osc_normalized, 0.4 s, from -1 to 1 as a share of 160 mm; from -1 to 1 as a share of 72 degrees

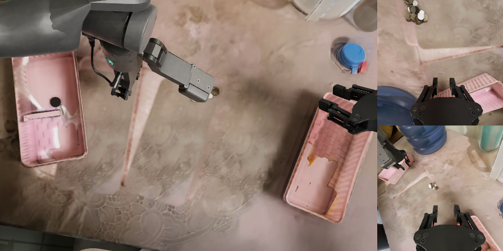R 369 -226 184, 38 73 -57, 75 -60 -27, 34. L 359 108 95, 0 0 -100, -98 21 1, 25. Camera 145 25 847, 20 -4 -98, 16 -98 8

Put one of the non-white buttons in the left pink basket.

[0.000, 0.000, 0.000, 0.000, 0.000, 0.000, 0.09, 0.153, -0.609, -0.011, -0.001, -0.001, 0.062, 0.30]
